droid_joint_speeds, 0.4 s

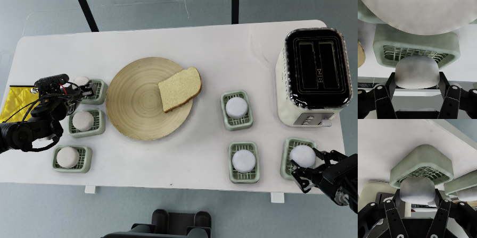R joints 29 -68 -7 70 -98 -28 25, 300 -426 58, 62 34 -71, -48 88 0, 66. L joints -61 19 22 -54 48 12 22, 543 268 61, 71 11 -70, -15 99 -1, 66. Camera 146 -202 863, 32 15 -94, 3 -99 -15

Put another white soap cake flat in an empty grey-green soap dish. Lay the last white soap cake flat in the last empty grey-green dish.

[-0.03, 0.10, -0.01, -0.11, 0.01, -0.04, 0.00, 0.37, 0.07, -0.08, 0.00, 0.14, 0.00, 0.00, -0.06, 0.38]
